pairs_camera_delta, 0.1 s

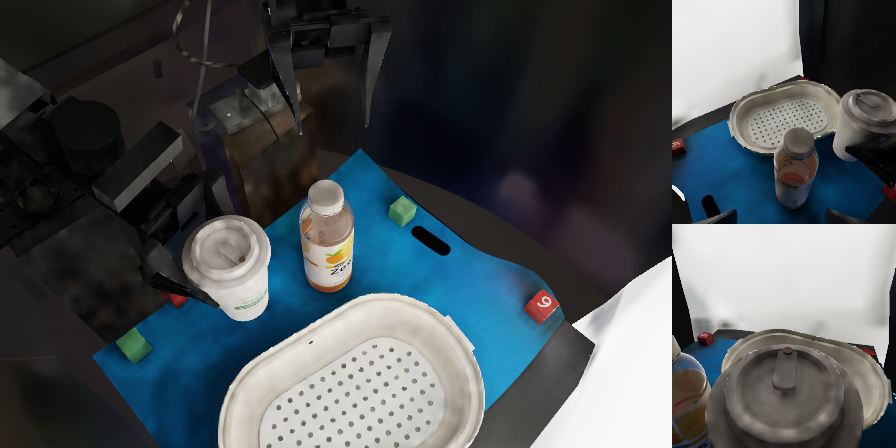R -120 60 604, 83 56 -7, -53 72 -45, 68. L -4 -122 620, 14 99 -10, -99 13 -9, 74. Camera 670, 0 -54 -84

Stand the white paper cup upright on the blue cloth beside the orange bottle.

R: position x=-3 y=+24 z=+37 rotation rx=+1.2 ry=-0.7 rz=+1.1 grip=-2 | L: position x=+0 y=+0 z=+0 rotation rx=+0.1 ry=+0.0 rz=+0.0 grip=-1
